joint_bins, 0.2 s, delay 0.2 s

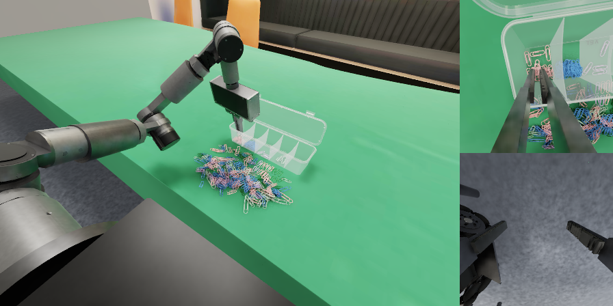R joints 68 -80 -88 -82 8 55 -5, 180 -378 -498, 10 -5 -99, 5 -100 6, 92. L joints -154 -76 128 -90 -47 120 -33, 612 328 43, 20 -4 -98, -21 -98 0, 7. Torso joints 344. Base. Head 35 42. Camera 130 32 447, 61 43 -67, 57 -82 0

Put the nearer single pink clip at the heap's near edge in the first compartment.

128 128 128 128 128 128 128 255 129 128 127 128 128 128 128 50 128 128 128 128 128 128
